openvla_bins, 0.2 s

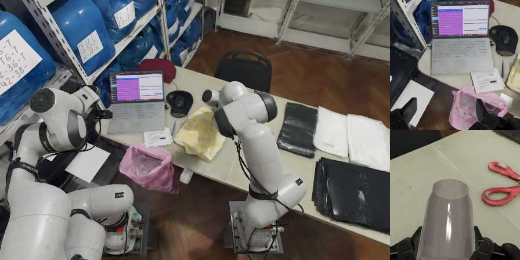R 249 -133 1400, 54 13 83, 51 74 -44, 74. L -411 -55 913, -2 6 100, 100 0 2, 89. Camera 1164, 1 -52 -86

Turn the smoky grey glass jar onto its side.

127 128 128 128 128 129 97 128 128 128 128 128 128 255
